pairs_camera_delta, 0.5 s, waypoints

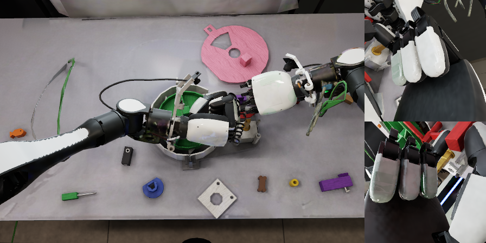R 202 -40 849, -8 49 87, 99 -3 11, 17, tips 33 90 71, 37 50 76, 25 72 2, 41 69 -11, 56 66 -23. L 110 -51 767, 48 -30 83, 83 47 -30, 14, tips 29 -93 71, 31 -57 77, 11 -76 7, 25 -76 -5, 41 -76 -18. Camera 856, -3 -33 -94

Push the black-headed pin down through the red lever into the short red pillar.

R: position x=-1 y=+0 z=+0 rotation rx=-0.4 ry=-0.2 rz=+0.7 grip=-17 thumb thumb_x=+0 thumb_y=+0 thumb_z=+0 index index_x=+0 index_y=+0 index_z=+0 | L: position x=+1 y=+12 z=+7 rotation rx=-0.3 ry=+0.0 rz=+0.0 grip=-14 thumb thumb_x=+0 thumb_y=+0 thumb_z=+0 index index_x=+0 index_y=+0 index_z=+0
